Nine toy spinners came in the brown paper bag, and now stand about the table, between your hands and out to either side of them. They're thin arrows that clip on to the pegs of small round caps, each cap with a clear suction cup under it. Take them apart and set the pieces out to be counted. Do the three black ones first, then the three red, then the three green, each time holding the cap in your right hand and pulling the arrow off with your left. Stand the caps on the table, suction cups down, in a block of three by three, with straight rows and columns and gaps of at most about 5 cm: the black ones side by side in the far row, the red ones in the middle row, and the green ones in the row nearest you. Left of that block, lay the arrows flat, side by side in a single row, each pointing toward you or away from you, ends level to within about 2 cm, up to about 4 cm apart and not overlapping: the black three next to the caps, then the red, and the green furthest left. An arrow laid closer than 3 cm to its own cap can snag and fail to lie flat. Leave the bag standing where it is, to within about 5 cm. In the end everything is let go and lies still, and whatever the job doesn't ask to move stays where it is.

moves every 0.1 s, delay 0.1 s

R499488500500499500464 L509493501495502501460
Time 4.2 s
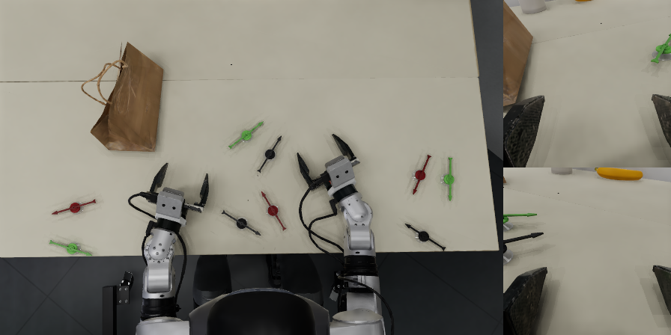C580 R534709299455520587588491547082e553690213 L465704282523521595597507475082e457690194

R499477499499498500464 L518485501491504501460
R494473495497488499477 L541486502480508504460
R489475492495479498495 L558493502471511506477
R485483486492469496500 L569503499463513510490
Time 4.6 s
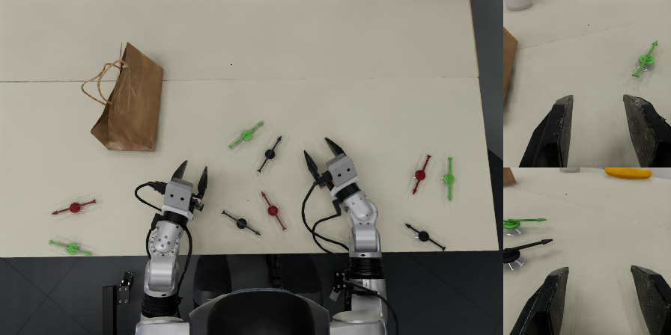C580 R533705296446527580581492557046e557688214 L478697286531536588594504465028e458691204

R480486483491463495500 L568516496464513512500
R485491488494474497500 L540518491470507512500
R486495487493474496500 L531520491473505512500e496474554
R484495484492468494500 L532510496474505513500e499467558
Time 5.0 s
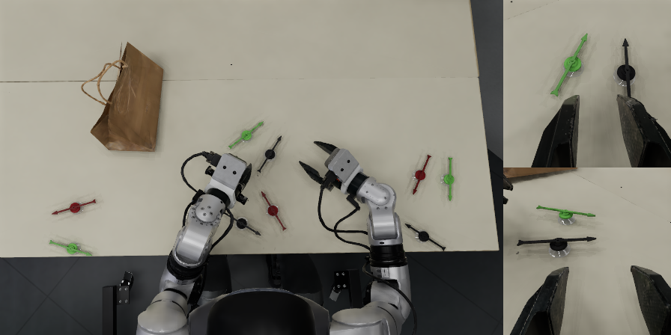C580 R527703291424537553555496583046e564682222 L494701286532564570589504455027e465689228

R483494482492461490500 L540504494475508508500e503466556
R483496479493460489500 L536503493476507506500e508469545
R486499481495465489500 L523503493482504503500
R489500483497470489500 L509505493489501501500
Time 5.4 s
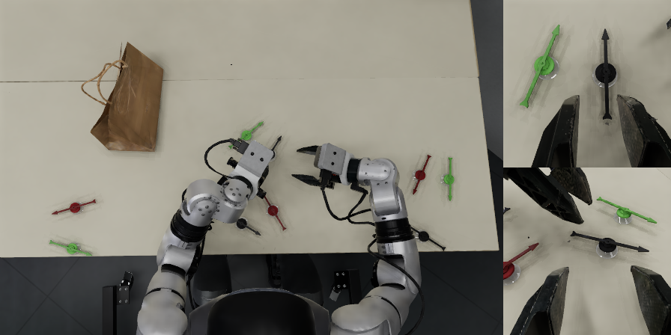C580 R520701284414550509511500599046e565676232 L506702286531579552585501448027e465682239

R493501489499478492500 L501502497497500500500
R496500494500484494500e500486515 Le489493506
R498499499501492498500e502489509 L501498502e489493506
R499496501502497500500 L502497502
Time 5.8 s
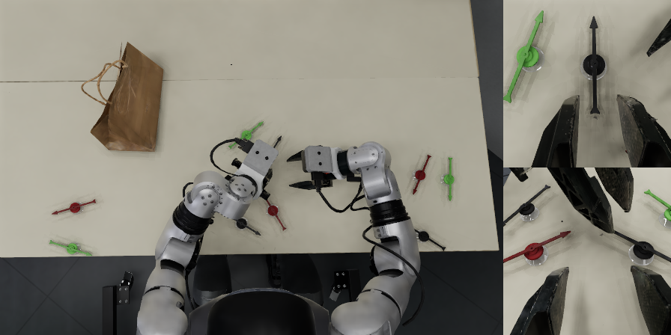C580 R518703279420558488488503599046e564673238 L504704286529581551586501449027e464680241

R498494503503500502500 L505497500
R500492505503500501500 L500498502
R500492505503500502500 L497499503
R501492505503500501500 L498499502
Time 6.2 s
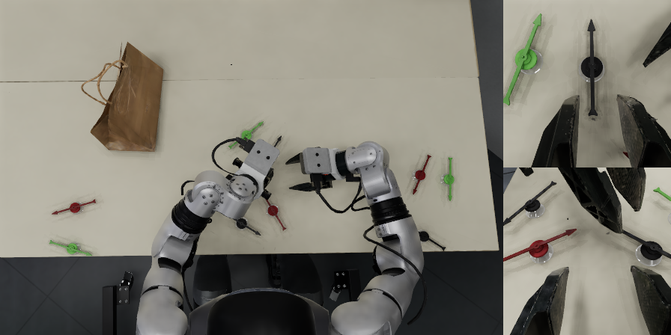C580 R518704279419558488488503599046e564672238 L506703285532581550585499448027e463679242

R500493506503501501500
R500494504
R499496502
R500498501
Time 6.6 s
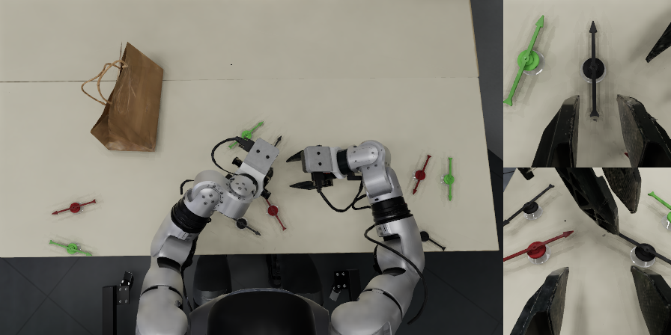C580 R518702280419558489488501599046e565671239 L506703285531581550585499448027e463679242

hold
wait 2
L502509504
L504518508
L502521511
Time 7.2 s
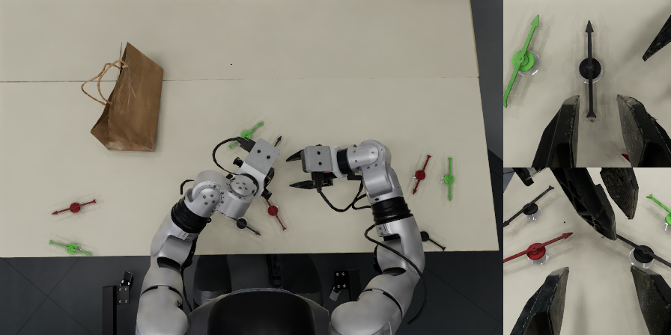C580 R518702280419557490488501599046e565671239 L507705286533581549585498447027e463679242

L502519509
Re503494502 L500512505e495497502
Re503494502 L500505503e495497502
hold
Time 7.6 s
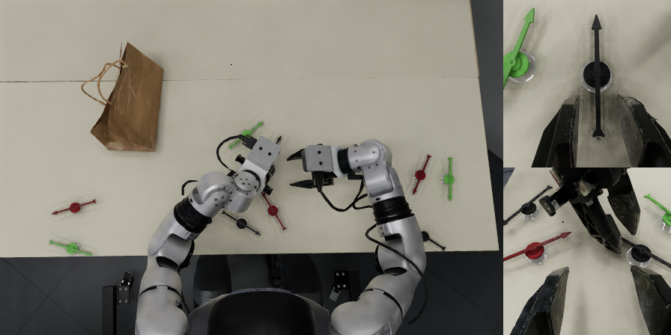C580 R518702280419558491489500599046e565671239 L506710289530581550586500448027e462679243

R497501498 L502500500
L502500499
hold
hold
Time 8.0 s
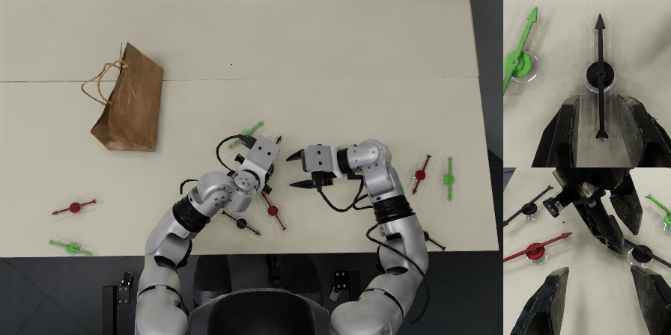C580 R518702280419558490488501599046e566670239 L507710289530581550586500448027e461678243

hold
hold
hold
L500500500500500500473
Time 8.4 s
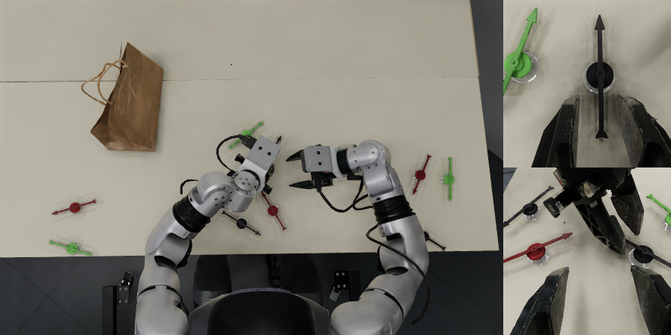C580 R518702280419558490488501599046e566670239 L507710289531581550585500448027e461678243

L500500500500500500473
L500500500500500500487
hold
hold
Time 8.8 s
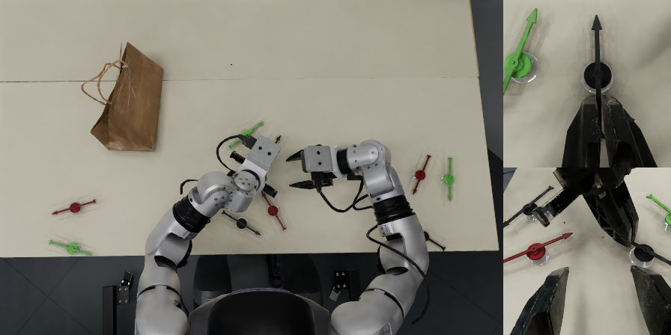C580 R518702280419558490488501599046e566670239 L507710289531581550585500448003e461678243

hold
L499488500
L499476500
L499473496499510499498
L497476493499518499498
L491485488500530500498e464469512
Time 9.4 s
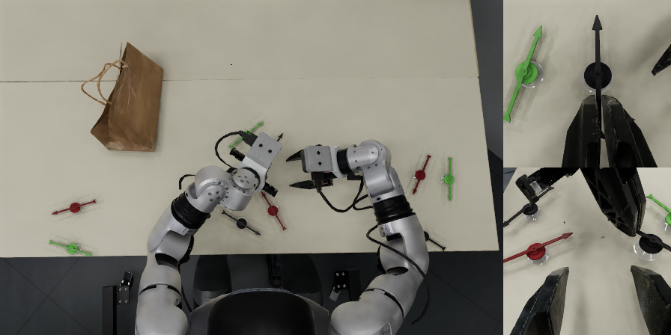C580 R518702280419558490488501599046e566669239 L506702288535581547581499441003e458673245

Re503493502 L492491484500538500498e456460510
Re504492502 L489497483501543502498
L495500479499545500498
R499502499 L493501483499539501498
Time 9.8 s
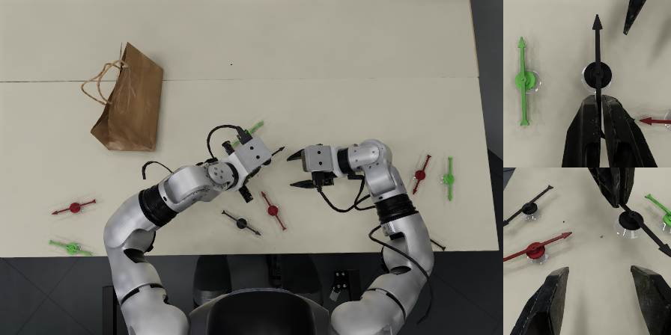C580 R517702280419558489487501599046e567668239 L502699283553581525546498411003e446662248

R502501501 L493501485500534500498
R502501501 L494501491500524500498
L493501497501516500498
R490500499 L497500501501508500498
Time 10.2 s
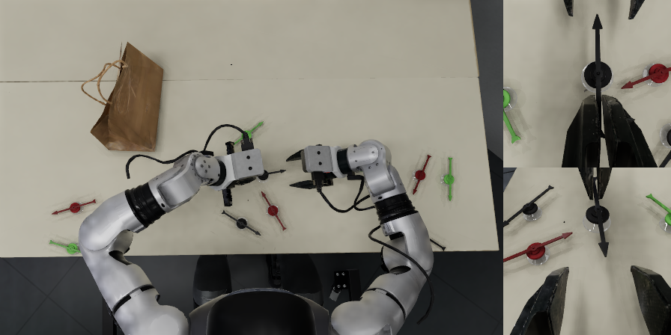C580 R518702280419558490488501599046e566668240 L501700277560580504513495401003e442656247

R479499498 L496498505502502500498
R466497496e495499507 L497497506
R459497495e491500509 L498496506
R465498494 L498497506
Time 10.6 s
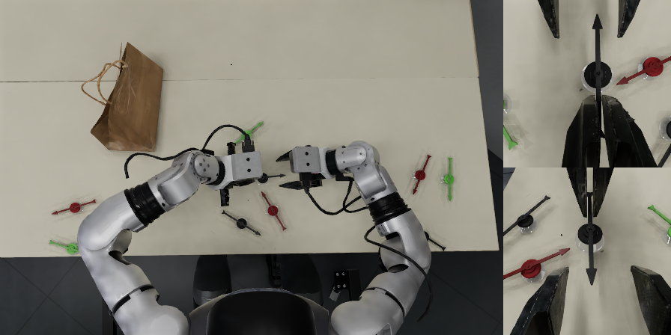C580 R509701279419558491489500599046e565668241 L501700277560580502510495401003e441655247

R474500495 L498497506
R487500498 L498497506
R493499499 L499497504
R498499500 L500498503
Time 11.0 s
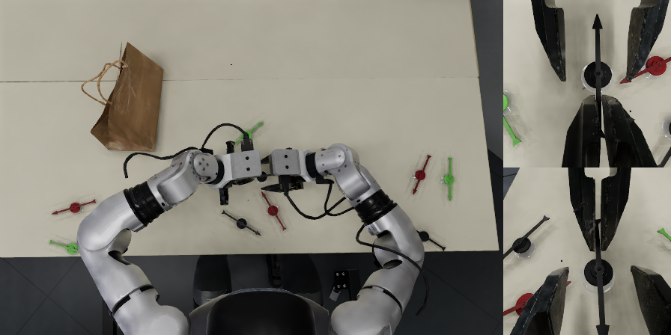C580 R503702278419558490489501599046e563669242 L500700278559580504511496401003e441655247

R498499500
R498499500
R498498500
hold
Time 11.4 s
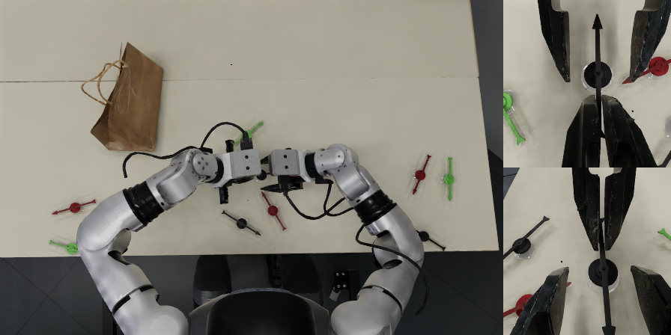C580 R503702278419558490489501599046e563669242 L500700278560580504512497401003e441655247

hold
hold
hold
R499501501500500500460
R498503501500500500460
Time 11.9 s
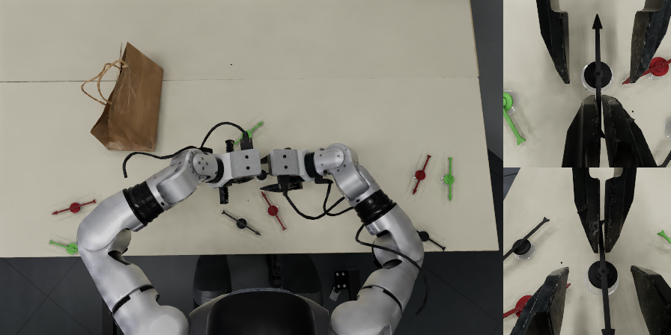C580 R502701278419558490488501599033e563669243 L500700278560580504511497401003e441655247

R499503501500500500467
R500502501500500500478
R501502501499500500478 L501490499500501499498
R501502501499500500478 L501480499500501498498
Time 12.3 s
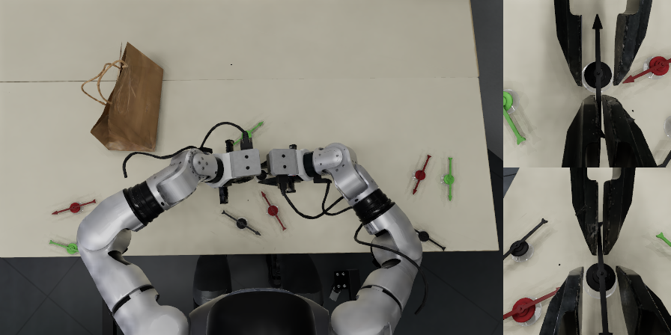C580 R502701279419557490488500599022e562669243 L500699279559581505512497401003e441654246

R509501501 L492476499501500495498
R517499501 L483478497500500493498
R520498504500506500490 L476488496499496494498
R520499506500512501490 L478495494499493495498
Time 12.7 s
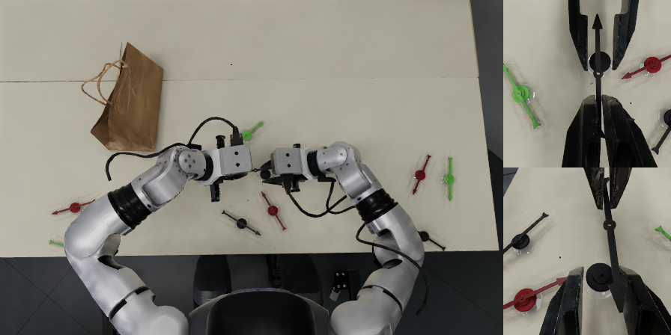C580 R506702279419558491489501599022e564669241 L495692279564577507513499401003e437652243

R512499509500520501490 L485504495499484497498
R506499512501526501490 L492509497500477499498
R502498513501532501490 L496511496499469500498
R503498514501535501490 L493512496498463500498
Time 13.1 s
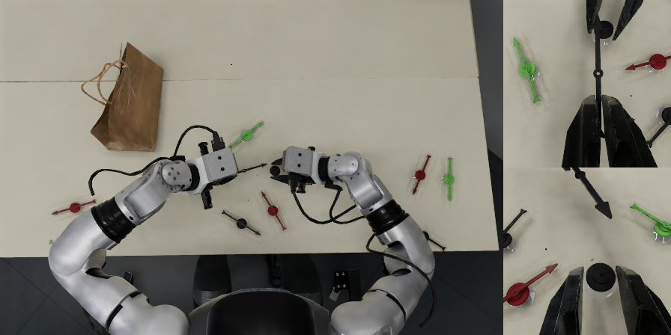C580 R509703283420558514518501598022e567670236 L491694278561575524537499407003e432654238

R503497515500535501490 L492512495498460500498
R504497515500535500490 L493511495498458500498
R504498513500534500490 L492511494498457500498e510535492
R506499512500532500490 L491512493498457500498e514537492
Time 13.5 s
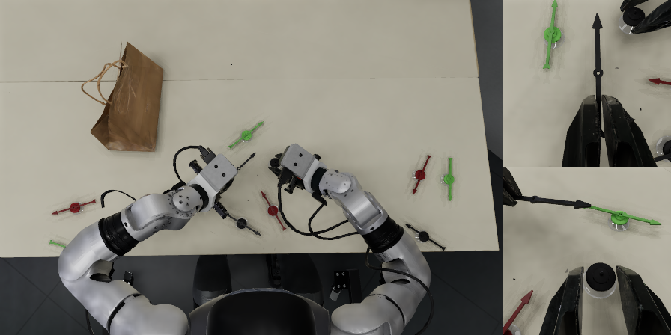C580 R510703288433558546557501582022e566676232 L489698278542575551578500437003e434663235

R506500510500528500490 L491511494498459500498
R507501509500525499490 L489511496499460500498
R505506507500521499490 L491514494498466500498
R504511506500517499490 L492514493498470501498
